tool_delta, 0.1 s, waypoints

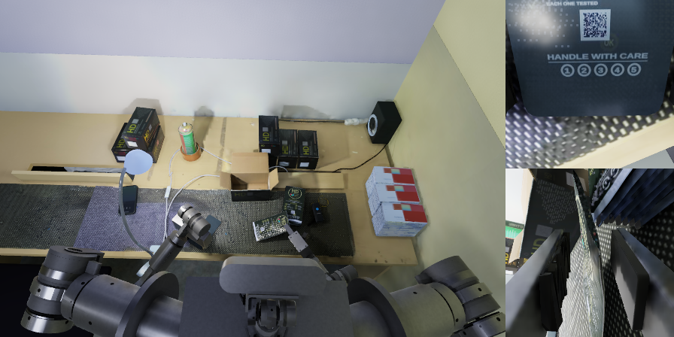R 176 1239 545, -43 28 86, 42 91 -8, 22. L -227 1298 505, 0 100 0, 84 0 -54, 83. Camera 1313, 1 82 57, 100 -2 0

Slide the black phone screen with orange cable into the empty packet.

R500493499500500500495 L500500500500500500496
